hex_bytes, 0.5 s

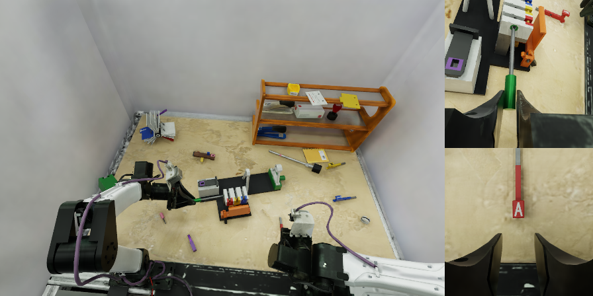R 227 746 178, 6 75 66, 100 -1 -7, 39. L -96 722 330, 96 25 11, 18 -28 -94, 14. Camera 819, 1 79 62, 100 -2 0

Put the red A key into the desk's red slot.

8008008008008008008CD8077FD7F58087F9816FFF
